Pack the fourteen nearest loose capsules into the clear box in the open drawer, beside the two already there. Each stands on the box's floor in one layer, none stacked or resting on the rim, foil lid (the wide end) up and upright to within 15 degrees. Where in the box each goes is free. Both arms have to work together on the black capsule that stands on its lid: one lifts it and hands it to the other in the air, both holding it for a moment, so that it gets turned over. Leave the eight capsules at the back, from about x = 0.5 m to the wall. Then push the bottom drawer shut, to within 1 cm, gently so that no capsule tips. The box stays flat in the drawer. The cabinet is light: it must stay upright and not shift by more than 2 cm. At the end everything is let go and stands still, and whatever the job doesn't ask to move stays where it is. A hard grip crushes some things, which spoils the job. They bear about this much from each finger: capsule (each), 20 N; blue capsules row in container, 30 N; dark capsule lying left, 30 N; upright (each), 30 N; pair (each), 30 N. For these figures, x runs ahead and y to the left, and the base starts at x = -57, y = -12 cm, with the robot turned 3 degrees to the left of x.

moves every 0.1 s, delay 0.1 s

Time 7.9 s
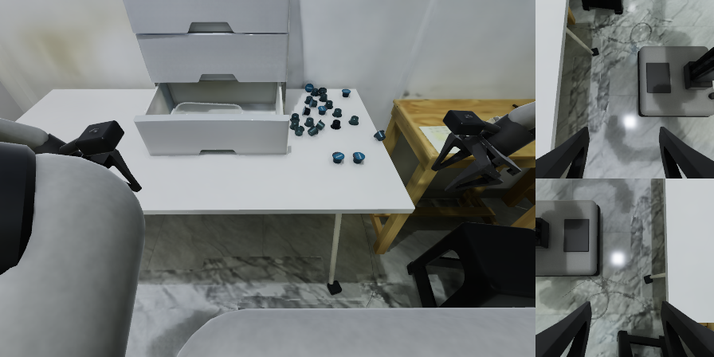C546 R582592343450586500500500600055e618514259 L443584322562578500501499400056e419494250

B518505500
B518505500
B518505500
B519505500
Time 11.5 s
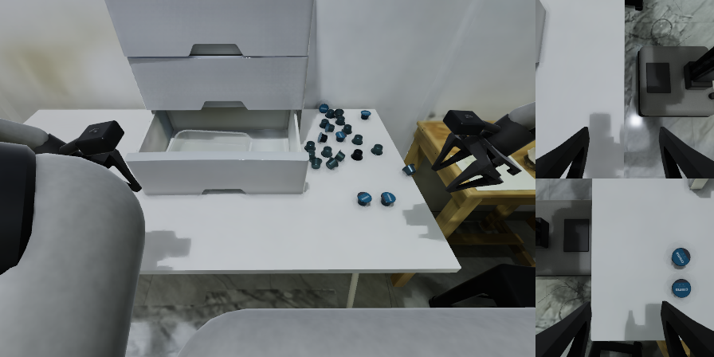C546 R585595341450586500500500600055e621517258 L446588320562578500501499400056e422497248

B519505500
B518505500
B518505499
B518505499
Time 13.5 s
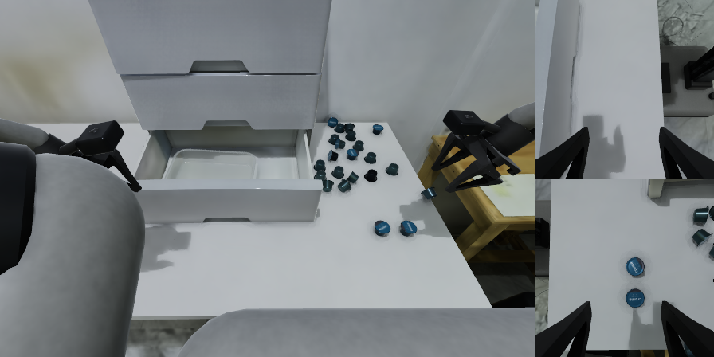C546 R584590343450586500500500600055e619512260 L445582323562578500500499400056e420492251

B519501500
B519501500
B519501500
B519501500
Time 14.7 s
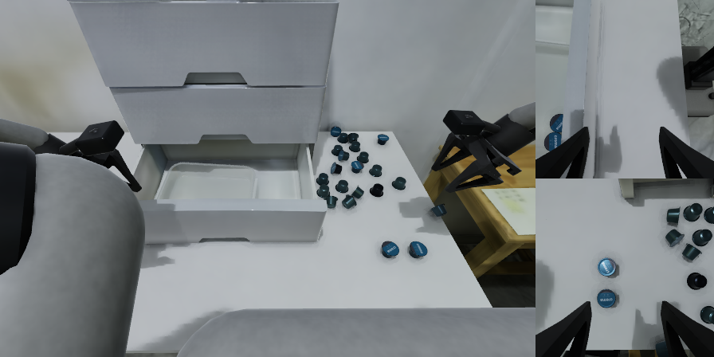C546 R585593342450586499498500600055e622516259 L446586320562578501502499400056e423496248

B519500500
B519500500
B519500500
B519500500
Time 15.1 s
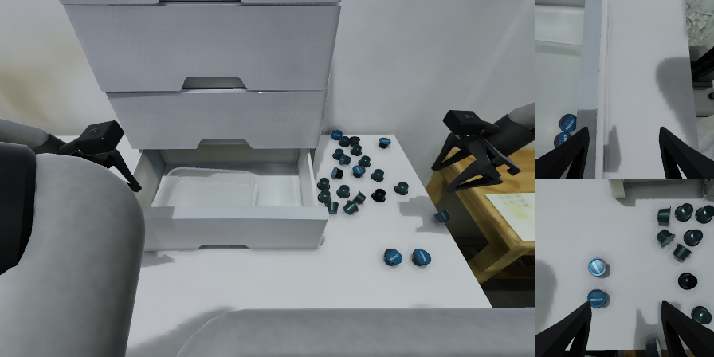C546 R582594337450586499499500600055e618517254 L443587316562578500501499400056e419496244

B519500500
B519500500
B519500500
B519500500
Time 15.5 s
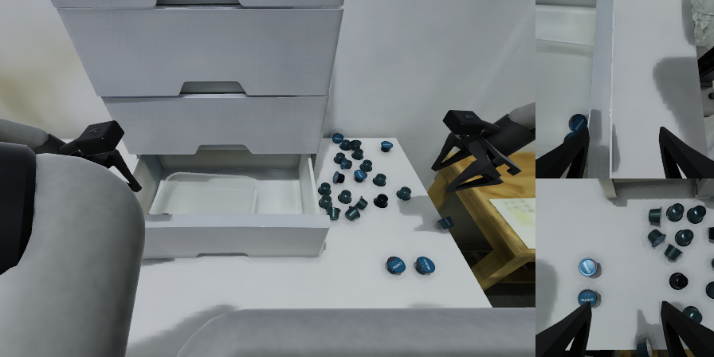C546 R585592342450586499499500600055e621515259 L446585320562578501502499400056e422495248

B519500500
B519500500
B519500500
B519500500
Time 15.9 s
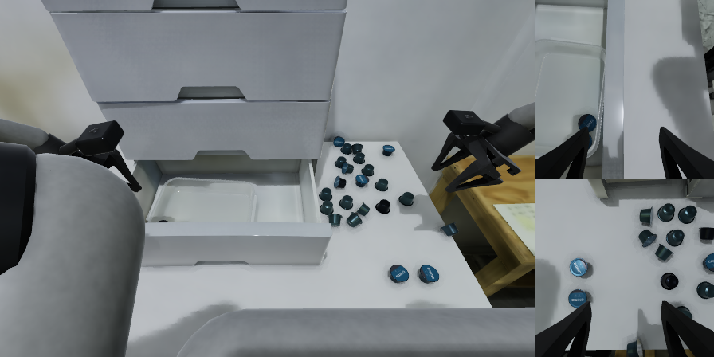C546 R581594341450586499499500600055e618516258 L442586320562578500501499400056e419496247

B519500500
B519500500
B519500500
B519500500
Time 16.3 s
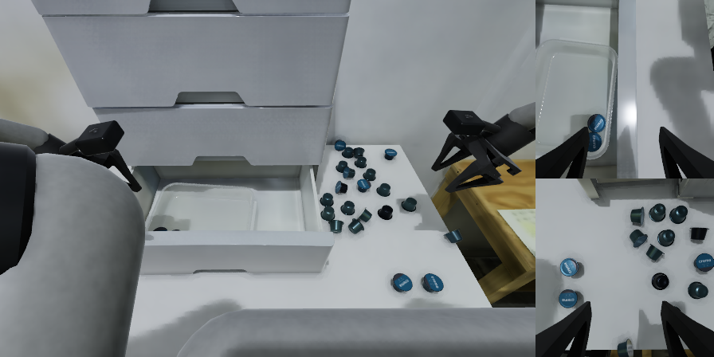C546 R582595343450586500500500600055e617518260 L443588324562578500500499400056e418497252

B519500500
B520500500
B520500500
B520500500
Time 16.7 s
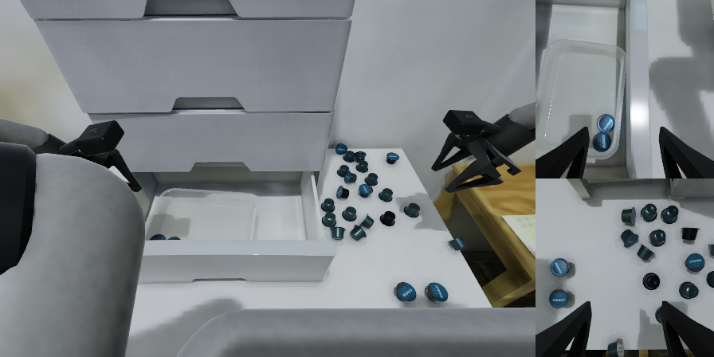C546 R584595339450586499499500600055e620518256 L445588318562578500501499400056e421497246

B519500500
B519500500
B519500500
B519500500
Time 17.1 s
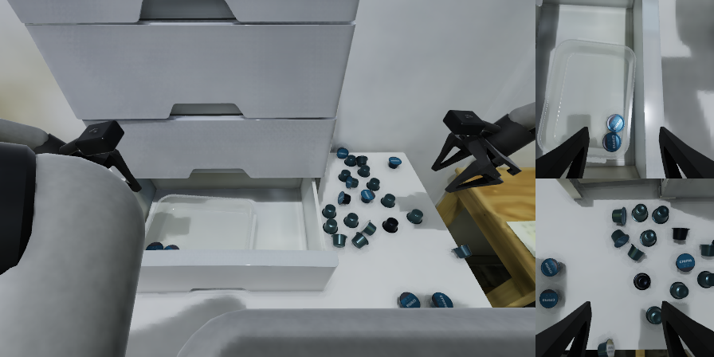C546 R584592340450586499499500600055e620515257 L445585319562578500501499400056e421495246

B519500500
B514500500
B509500500
hold
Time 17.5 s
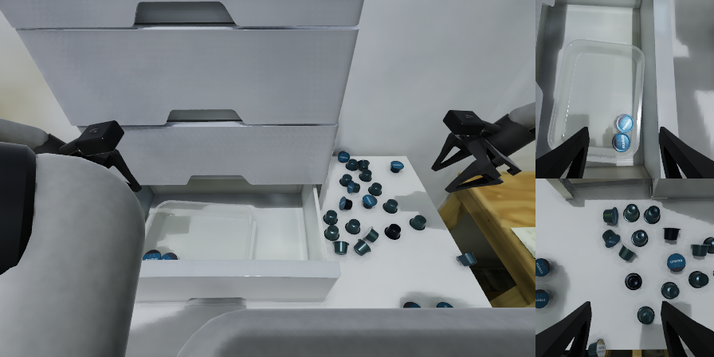C546 R584594341450586499497500600055e622517258 L446587317562578502503499400056e423497244

hold
hold
hold
R501501496501500499500
R502503492501500498500
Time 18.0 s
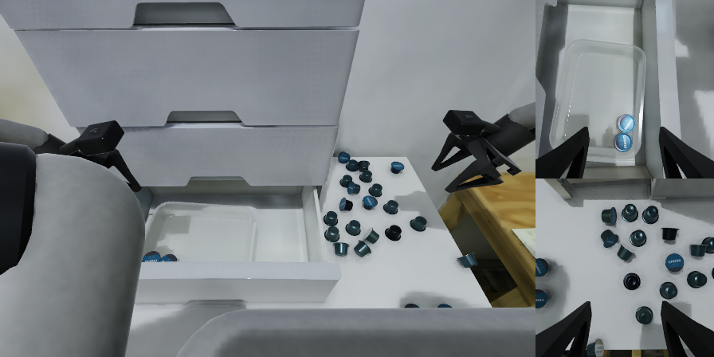C546 R585594340450587499497499600055e621515257 L446587317562578502503499400056e423497244

R503507481502499495500
R502509472503498493500
R504510469503499491500
R506510470503500491500
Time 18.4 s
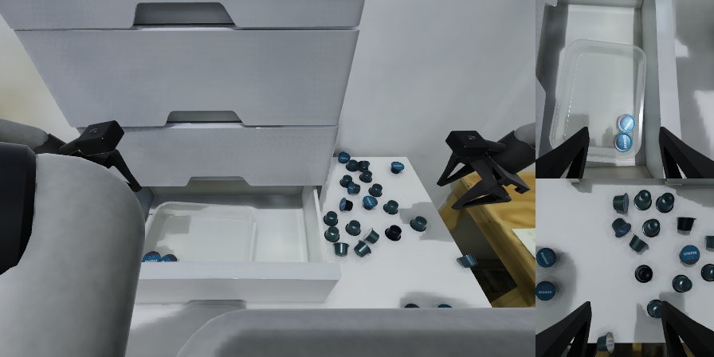C546 R587599330458591501496497600055e618507254 L446587317562578502503499400056e423497244

R505511470502500492500
R505513471501500492500
R504515472501501492500
R504517471501502492500
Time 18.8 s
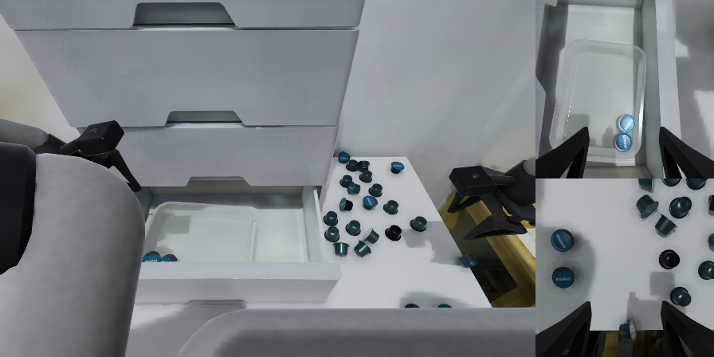C546 R589606318469595503495495600055e613499251 L446587317562578502503499400056e423497244

R502510482500501495500e498496493
R502513482499502495500e501501494
R501517480500502493500
R499522474499502493500
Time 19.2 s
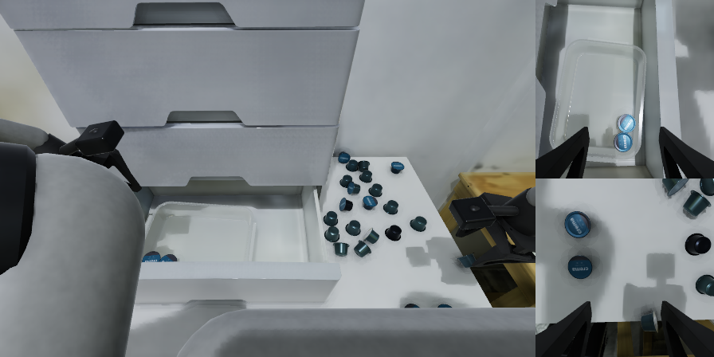C546 R591612309479598503497496600055e612497249 L446587317562578502503499400056e423497244

R500514483499502496500
R501516483499503496500
R502521480499503493500e512519487
R496520484500502495500
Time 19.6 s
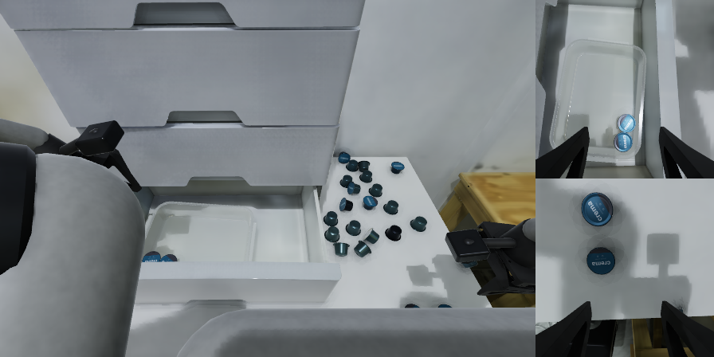C546 R594622299489599500502500600055e613500249 L446587317562578502503499400056e423497244

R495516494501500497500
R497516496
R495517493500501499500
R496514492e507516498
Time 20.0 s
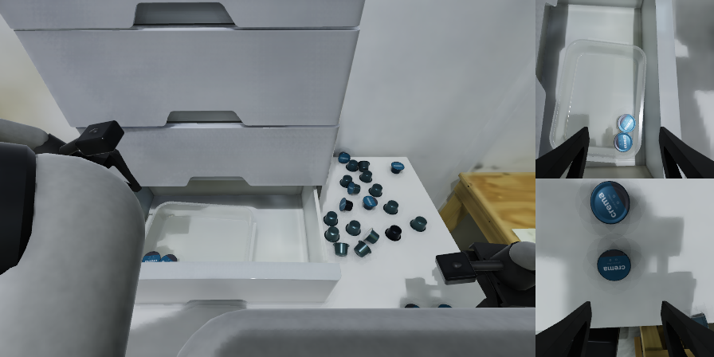C546 R594628296493600501502499600055e617506248 L446587317562578502503499400056e423497244

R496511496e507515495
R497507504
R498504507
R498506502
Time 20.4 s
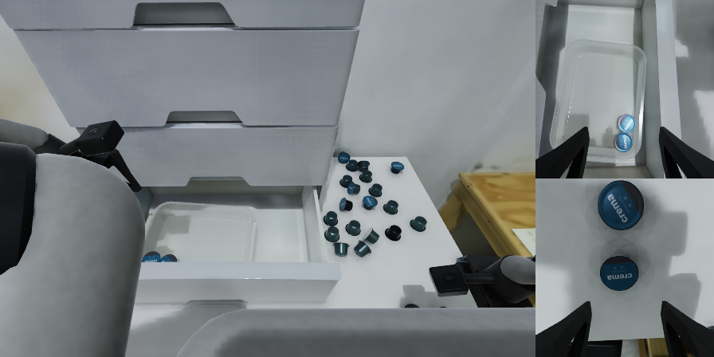C546 R593632295492600501502500600055e618510248 L446587317562578502503499400056e423497244

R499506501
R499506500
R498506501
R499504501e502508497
